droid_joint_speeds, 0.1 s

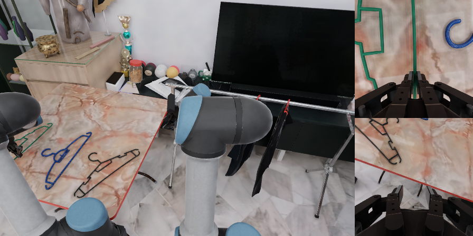R joints -171 -71 109 -141 -55 -91, 544 110 916, 10 60 -80, 96 16 24, 40. L joints -128 -54 94 -133 -96 58, 321 839 779, 12 -3 -99, -11 -99 2, 6. Camera -327 -107 1710, 75 14 -65, 18 -98 0

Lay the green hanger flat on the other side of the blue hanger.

[0.00, 0.00, 0.00, 0.00, 0.00, 0.00, 0.53, 0.02, 0.07, 0.01, -0.08, -0.04, -0.04, 1.00]
